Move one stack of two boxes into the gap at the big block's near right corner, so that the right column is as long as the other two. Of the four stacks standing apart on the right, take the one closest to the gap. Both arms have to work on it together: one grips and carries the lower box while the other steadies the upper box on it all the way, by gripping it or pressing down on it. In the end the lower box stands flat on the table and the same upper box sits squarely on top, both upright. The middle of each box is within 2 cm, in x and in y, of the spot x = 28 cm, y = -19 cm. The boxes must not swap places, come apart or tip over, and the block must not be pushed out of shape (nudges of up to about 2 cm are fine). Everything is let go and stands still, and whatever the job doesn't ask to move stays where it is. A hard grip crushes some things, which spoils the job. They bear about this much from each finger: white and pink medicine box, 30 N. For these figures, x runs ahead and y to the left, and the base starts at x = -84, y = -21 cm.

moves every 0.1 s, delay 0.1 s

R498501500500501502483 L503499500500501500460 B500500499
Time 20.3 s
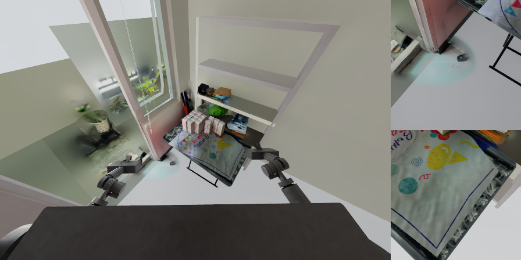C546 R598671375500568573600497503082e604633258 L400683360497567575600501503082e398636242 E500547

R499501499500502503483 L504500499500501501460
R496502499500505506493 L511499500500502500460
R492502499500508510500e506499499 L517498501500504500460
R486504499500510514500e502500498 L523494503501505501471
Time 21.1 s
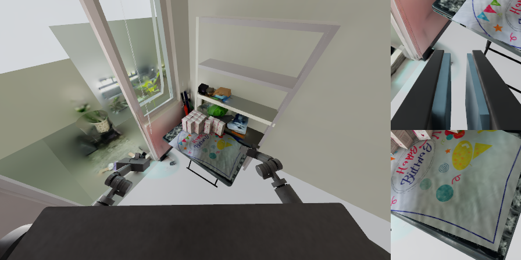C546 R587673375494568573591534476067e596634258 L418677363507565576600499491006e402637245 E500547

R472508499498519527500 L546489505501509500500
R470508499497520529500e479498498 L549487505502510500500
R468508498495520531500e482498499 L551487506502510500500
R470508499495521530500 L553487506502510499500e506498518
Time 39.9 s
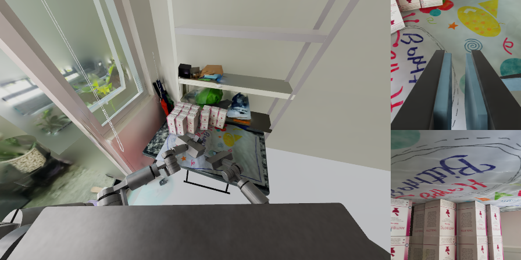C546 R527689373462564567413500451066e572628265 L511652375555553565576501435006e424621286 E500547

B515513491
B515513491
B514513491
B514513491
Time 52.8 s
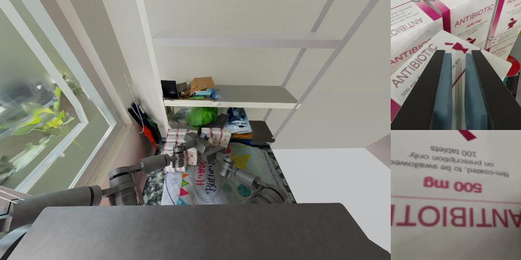C546 R521692387464563568412500453072e570617286 L522658387556552565576500435006e436605298 E500547

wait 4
R500501500500500500505
hold
hold
hold
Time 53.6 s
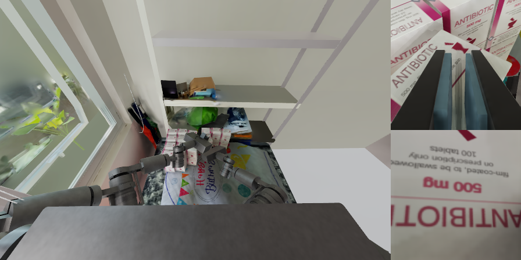C546 R521692387463563569412500453072e570617286 L522658387556552565576500435006e436605298 E500547

hold
R500498499
R500496499 L500501499
R500494497 L500497497
R500492495 L499494495
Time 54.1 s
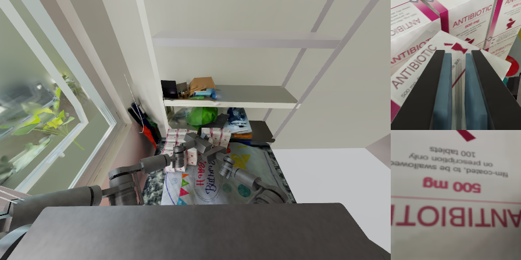C546 R522692386464564568411500454071e571618284 L522658387556552565576500435006e435605298 E500547

R499493491 L500494491
R500496488 L500496488
R499497488 L499498488e496516487
R499499489e512507492 L500499488e500517484
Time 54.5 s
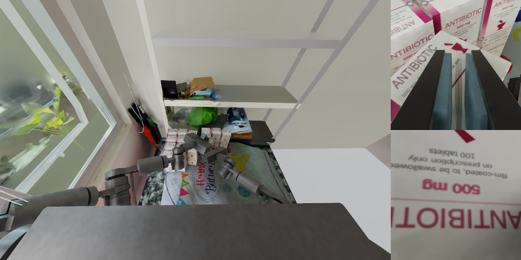C546 R522689382464564568412500453071e575623279 L522655382556552565575501434006e431608297 E500547

R499499492e512505497 L501500490
R501500495 L500500494
R500500498 L500500497
hold
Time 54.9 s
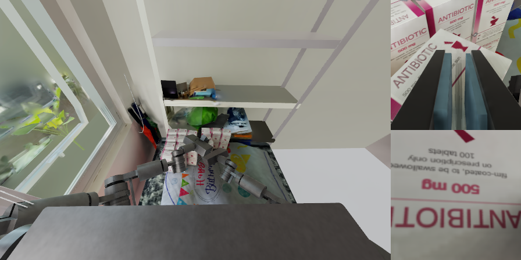C546 R522689379464564568411500454071e578624277 L522655380556552565576500435006e430612294 E500547

hold
hold
R500500497 L500502496
R499500493500501500500 L499503493
R499500489 L499503489499501500500
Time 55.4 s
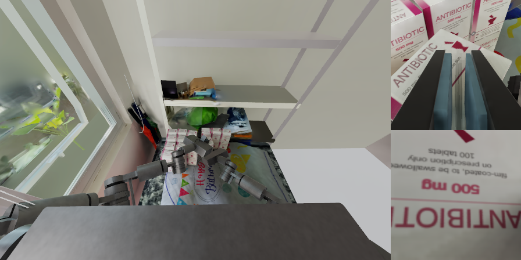C546 R522689378465564568411500454071e578625275 L522655378556552565576500435006e430613293 E500547

R500500486500502500500 L499503486
R499500483500503500500 L499503483500501500500e498516482
R498501481e508507487 L498503481500502500500e499518479
R497501477500503501500e510508485 L498502477
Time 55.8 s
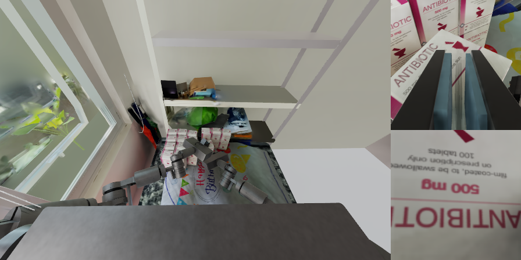C546 R521689371467564569409499458071e579628268 L522655371558551563574500432006e427618288 E500547

R498500475500503499500 L498502475499502500500
R496501472499504500500 L497503472500503500500
R494501471500505501505 L495501472500503500500e492517476
R491500470500506501500 L492503471499503500500e491517474
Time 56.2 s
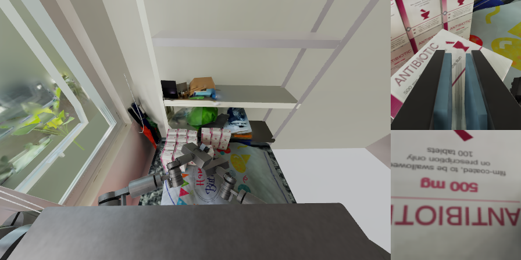C546 R521689361471564571407501462070e580631260 L520655361560552562572500430006e423624282 E500547

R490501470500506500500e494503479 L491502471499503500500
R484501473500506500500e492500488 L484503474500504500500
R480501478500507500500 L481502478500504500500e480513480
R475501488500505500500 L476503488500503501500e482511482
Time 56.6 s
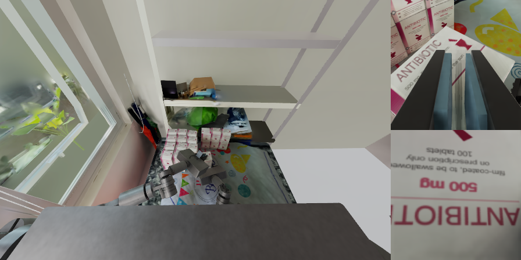C546 R517689350479564574404501472069e576631252 L515656350563552558568500427006e417629274 E500547

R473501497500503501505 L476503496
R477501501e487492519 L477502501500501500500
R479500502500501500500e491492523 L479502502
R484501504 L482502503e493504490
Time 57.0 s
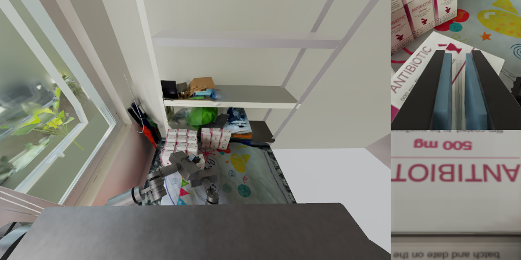C546 R504689348482564575403499477067e567628256 L504658347564553556566500425006e408632269 E500547

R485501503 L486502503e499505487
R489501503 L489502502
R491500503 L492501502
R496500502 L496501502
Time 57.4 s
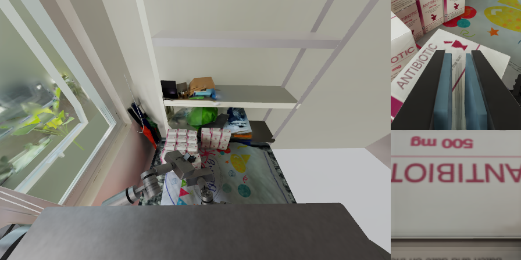C546 R500689349483563575403500477067e565625262 L499658349564553556566500425006e406633267 E500547

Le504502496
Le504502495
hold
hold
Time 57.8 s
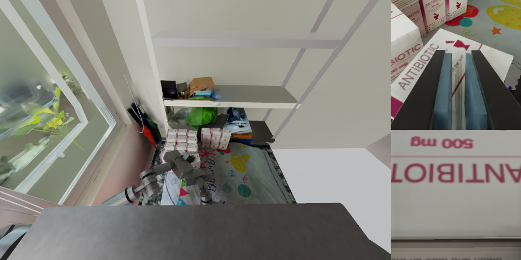C546 R499689349482564575403500477067e564625263 L498658349564553556566501425006e406633266 E500547

hold
hold
L500501500
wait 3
L500507500
L500508500
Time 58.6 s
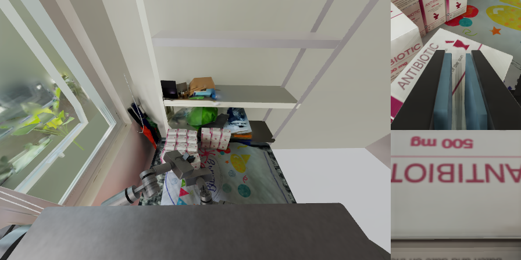C546 R500689349482563575403499478067e564625263 L499658349564552556566500425006e406633266 E500547

L499504500
L499502499
hold
L500501500
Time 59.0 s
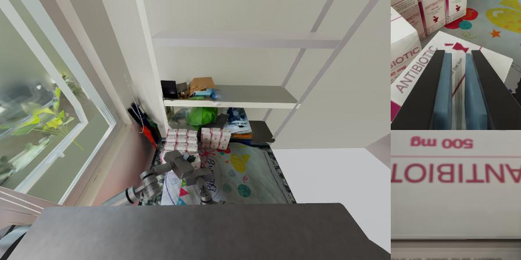C546 R500689349482563575403500478067e564625263 L499658349564551557566500425006e406633266 E500547

hold
L500501499
L500501499
hold
hold
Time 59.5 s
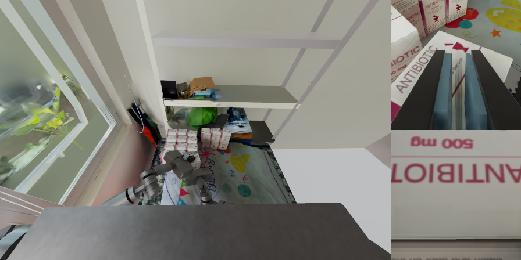C546 R500689349482563575403500477067e564625263 L499658349564552557566500425006e406633266 E500547

R500499500 L499501500
R499499500 L499500500
R499497501500501500500 L499499501
R499495501e502498509 L499499502
R497495504500503500500e498494513 L497499504e503501497
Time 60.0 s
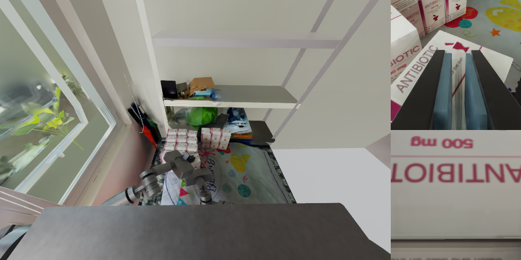C546 R500689349483564575402500478067e564624264 L499658349564552556566500425006e406633266 E500547

R495496507500504500500 L494499506e502501498
R493497507501503500500 L494499506
R493498508501503500500 L494500507
R495501506501503499500 L495503505
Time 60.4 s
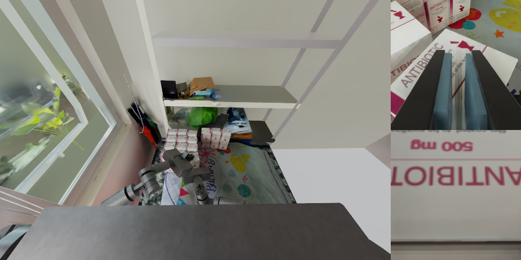C546 R498689351488565575401499484067e562620271 L497657352564552556566500425006e406633266 E500547

R496501505 L497504503
R498501504 L498503502
R499502502 L499502501
R499502501 Le505502495
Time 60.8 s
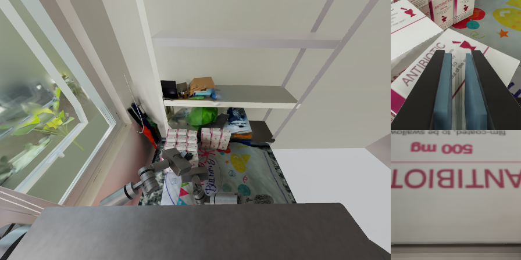C546 R497690353490564576401500487067e558615278 L496658353564552557566500425006e405633267 E500547

Le506502495
hold
hold
hold
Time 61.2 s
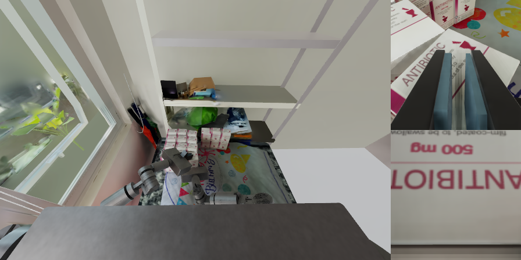C546 R497690353490563577401500487067e557614278 L495658354564552557566500425006e406633266 E500547

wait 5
R499500499500500500514
R499501499500500500509
hold
hold
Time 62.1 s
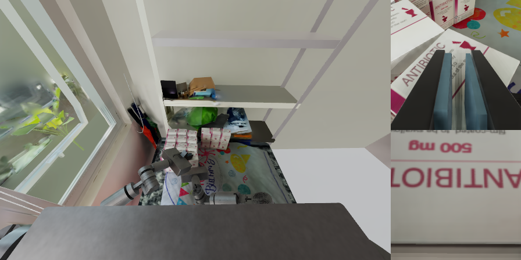C546 R497690353490563577401501486077e557614278 L495658354564552557566500425006e406633266 E500547

hold
hold
hold
R500500499
R501500497
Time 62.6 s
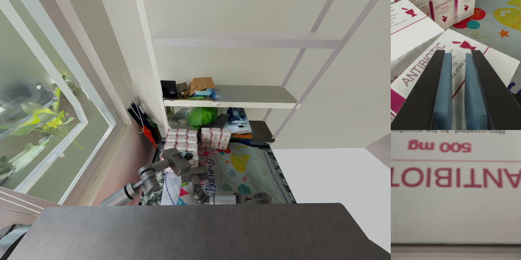C546 R496690353490563577401501486076e557614279 L495658353564552557566500425006e406633266 E500547

R502500493
R502500489
R502500484
R503499481
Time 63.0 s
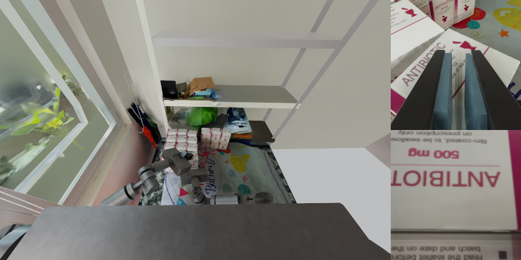C546 R496689349489563577401501485076e560615279 L495658353564552557566500425006e406633266 E500547

R504499480 L499495499
R505500480 L499489499
R509499483 L500482500
R512499486 L501477501
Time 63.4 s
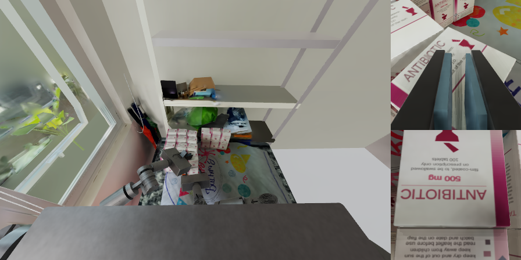C546 R498688341489563577401500486076e565618279 L495656353564553556566500425006e406633267 E500547

R514500491 L501474501
R513500493 L500474501
R510500496 L500479501
R506501499 L501484500e507500501
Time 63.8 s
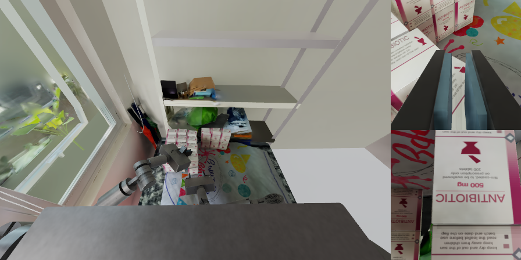C546 R503687337489563577401500486076e571620279 L494647353563553556566500425006e407632270 E500547

R502501500 L501492500e506501499
L500497501
hold
hold
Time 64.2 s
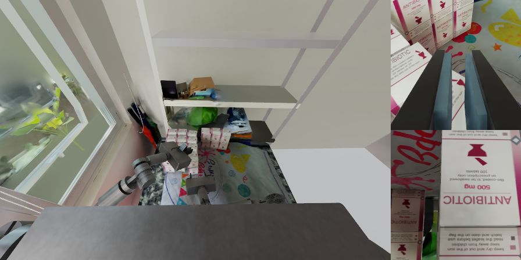C546 R504687337489563577401500486076e573621280 L495643353564553556566500425006e408632270 E500547

hold
hold
hold
hold
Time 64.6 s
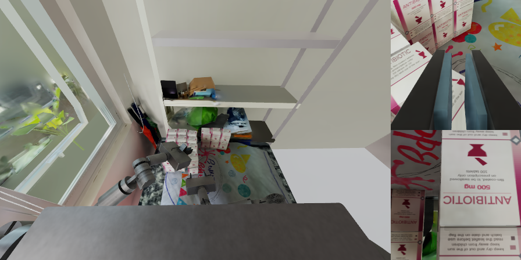C546 R504687337489563577401500486076e573621280 L495643353564553556566500425006e408632270 E500547

hold
hold
hold
hold
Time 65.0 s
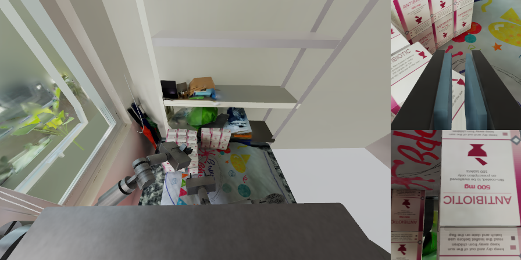C546 R504687337489563577401500486076e573621280 L495643353564553556566500425006e408632270 E500547

hold
hold
hold
hold
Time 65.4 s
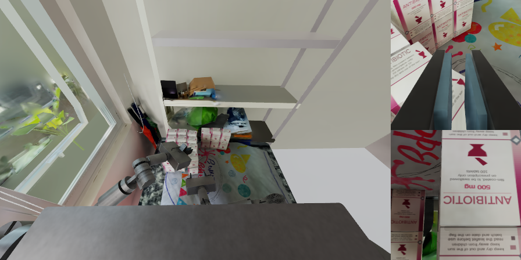C546 R504687337489563577401500486076e573621280 L495643353564553556566500425006e408632270 E500547

done
